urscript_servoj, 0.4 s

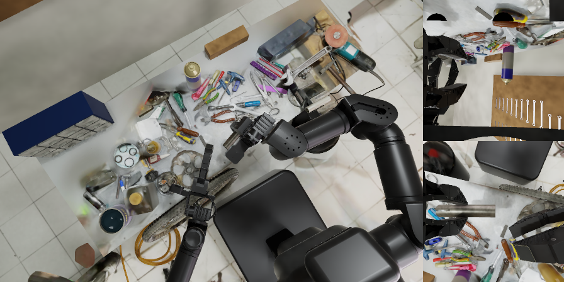R joints -77 -29 87 -113 11 65 82, 453 -27 138, 12 4 -99, 93 35 12, 31. L joints 0 63 -38 -124 135 -9 -12, 454 105 177, 73 -68 -6, 6 -2 100, 58. Camera 397 134 1110, 8 -5 -100, -49 -87 0
servoj([-1.3503, -0.5024, 1.5228, -1.9644, 0.2005, 1.1278, 1.4328]) # right
rq_move(183) # right
servoj([0.0062, 1.0934, -0.6670, -2.1671, 2.3487, -0.1587, -0.2078]) # left
rq_move(118) # left

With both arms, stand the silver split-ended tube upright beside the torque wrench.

servoj([-1.3900, -0.4594, 1.4940, -1.9010, 0.1891, 1.1667, 1.4646]) # right
rq_move(228) # right
servoj([-0.0225, 1.0444, -0.6977, -2.1097, 2.3066, -0.1179, -0.2404]) # left
